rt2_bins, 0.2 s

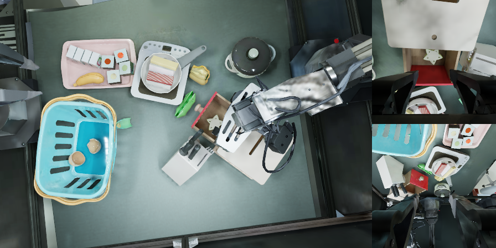R -4 -231 304, -1 63 -78, -100 -2 0, 42. L 107 139 144, 3 -13 -99, 78 -62 10, 51. Camera 143 36 774, -6 1 -100, 13 99 0

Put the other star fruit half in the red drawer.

0 128 128 128 128 128 128 78 135 154 148 147 127 138 0
